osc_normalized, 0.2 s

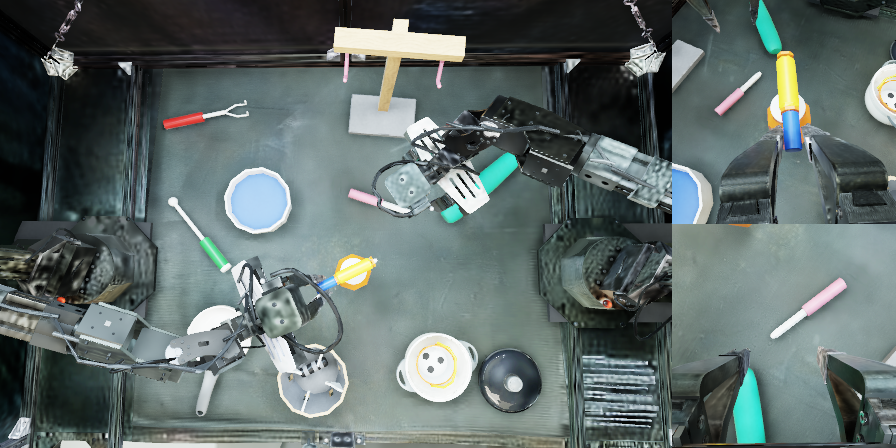R 133 -123 148, -21 28 -93, 83 56 -2, 51. L -25 32 216, 35 -71 -61, -90 -45 0, 13. Camera -3 -5 843, 11 3 -99, 1 -100 -3

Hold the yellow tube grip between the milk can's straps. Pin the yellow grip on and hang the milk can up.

[0.080, -0.124, -0.068, 0.006, 0.024, 0.048, -0.59, 0.123, 0.014, 0.043, -0.003, -0.011, -0.085, 1.00]
